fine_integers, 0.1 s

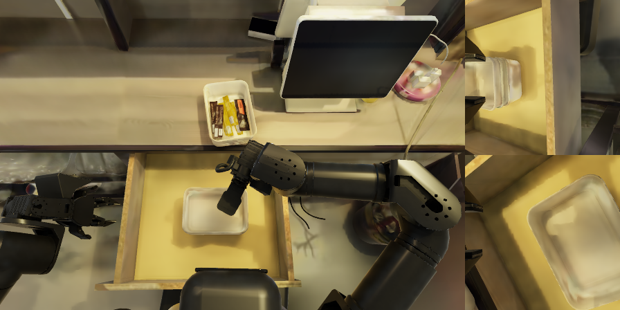R 410 -57 70, 23 0 -97, 46 88 11, 40. L 285 315 94, 9 -45 -89, 99 -1 11, 39. Camera 151 2 867, 37 -3 -93, -1 -100 2
40982,-5712,7037,7041,28317,843,3958,28550,31526,9386,19510,18855,-3612,3887

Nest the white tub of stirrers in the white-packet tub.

40985,-5688,7067,7019,28325,852,4028,28535,31505,9371,19511,18845,-3607,3994
